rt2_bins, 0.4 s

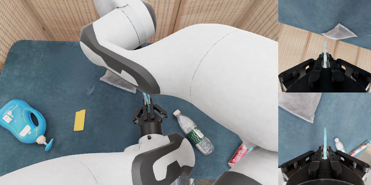R 480 25 243, -19 -31 -93, 28 -93 25, 8. L 393 -13 195, 93 18 -33, -27 93 -25, 8. Camera 168 -4 834, 38 4 -93, 14 -99 1

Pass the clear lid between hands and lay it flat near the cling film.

0 128 128 128 128 128 128 255 128 128 128 128 129 128 120
